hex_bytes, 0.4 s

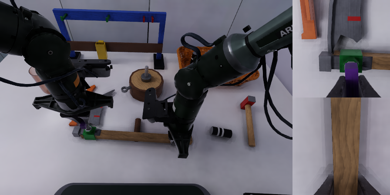R 95 418 211, -1 100 -2, 5 2 100, 20. L -148 345 225, -1 100 7, 100 0 4, 12. Camera 439, 2 76 65, 100 -3 0

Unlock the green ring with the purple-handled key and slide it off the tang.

800800800800800800FFF7F88787E57A37EA87DFFF
